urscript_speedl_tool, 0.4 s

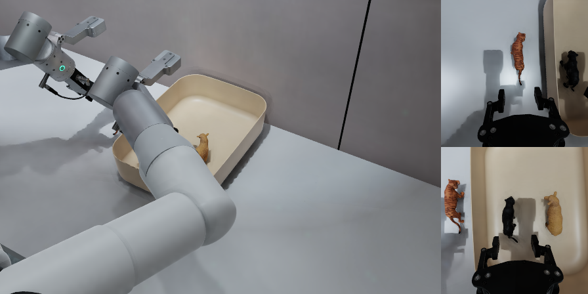R -142 822 894, 18 86 47, 86 9 -50, 52. L -280 803 985, 33 86 38, 86 -11 -49, 48. Camera 931, 0 70 72, 100 0 0

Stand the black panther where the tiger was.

speedl(in_tool([-0.005, -0.021, -0.006, 0.03, 0.00, 0.01]), a=5) # right
rq_move(62) # right
speedl(in_tool([-0.007, -0.002, -0.015, 0.00, 0.01, 0.03]), a=5) # left
rq_move(81) # left
